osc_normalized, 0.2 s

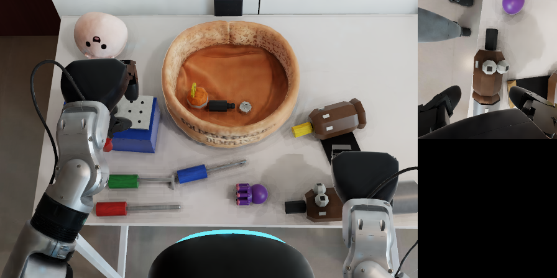R 257 -167 64, 1 1 -100, 98 18 1, 65, tips -19 45 129, -20 121 126, -50 44 58. L 366 156 127, 7 -22 -97, 98 -17 11, 29, tips 9 65 123, 11 101 130, 46 41 54. Camera 1 3 849, 40 4 -92, 3 -100 -3

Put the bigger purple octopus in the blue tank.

[0.000, 0.000, 0.000, 0.000, 0.000, 0.000, -0.49, 0.000, 0.000, 0.000, 0.000, 0.000, 0.000, 0.000, 0.000, 0.000, -0.082, -0.166, -0.033, -0.022, 0.016, 0.000, 0.07, 0.006, -0.022, 0.004, 0.006, 0.022, 0.006, 0.000, 0.000, 0.000]
